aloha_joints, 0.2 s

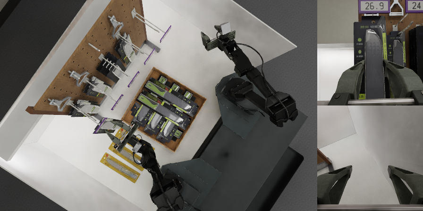R joints -29 -37 60 3 10 3, 288 -433 272, 75 -35 -56, -48 -87 -9, 68. L joints -23 3 56 -20 -87 11, 400 207 366, 90 -1 43, -1 -100 1, 38. Camera 251 54 1436, 3 -4 -100, -82 -57 0
[-0.408, 0.044, 0.980, -0.358, -1.512, 0.196, 0.55, -0.514, -0.651, 1.050, 0.044, 0.170, 0.049, 1.00]

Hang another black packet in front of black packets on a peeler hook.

[-0.398, 0.044, 0.953, -0.343, -1.500, 0.211, 0.00, -0.514, -0.651, 1.050, 0.044, 0.170, 0.049, 1.00]
